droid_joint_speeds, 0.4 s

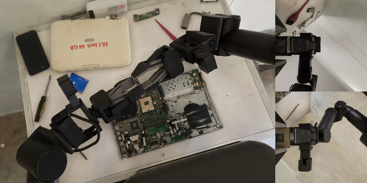R joints 114 -149 -69 -56 -35 -81 30, 354 -11 159, -34 94 -1, 67 25 70, 37. L joints 13 21 -6 -127 60 49 -27, 344 9 158, 35 -94 0, -66 -25 71, 51. Camera 167 47 755, 26 -7 -96, -25 -97 0

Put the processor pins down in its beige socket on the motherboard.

[0.00, 0.00, 0.00, 0.00, 0.00, 0.00, 0.00, 0.72, -0.02, 0.01, 0.00, 0.00, 0.03, 0.01, 0.02, 0.53]
